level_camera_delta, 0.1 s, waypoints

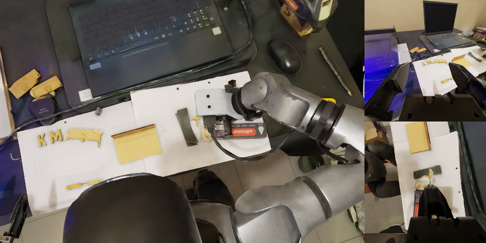R 60 661 162, -52 86 -5, -10 0 99, 1. L -328 588 -5, 11 28 95, 99 -4 -10, 80. Camera 736, 0 97 22, 100 0 0

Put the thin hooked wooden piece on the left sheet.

R461507485498505498499 L500500500500500500500
